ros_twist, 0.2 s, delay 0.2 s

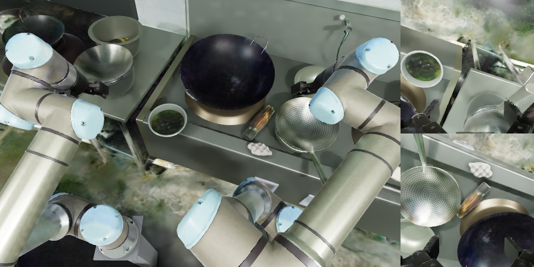R 378 -364 410, 47 2 -88, -1 100 2, 88. L 372 365 399, 44 1 -90, -1 100 1, 88. Camera -179 7 988, 56 -1 -83, 0 -100 2

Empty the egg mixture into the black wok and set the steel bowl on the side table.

right_twist: {linear: {x: 0.000, y: 0.000, z: 0.000}, angular: {x: 0.00, y: 0.00, z: 0.00}}
right_gripper: {position: 0.088}
left_twist: {linear: {x: 0.109, y: -0.112, z: -0.087}, angular: {x: 0.00, y: 0.17, z: -0.43}}
left_gripper: {position: 0.088}
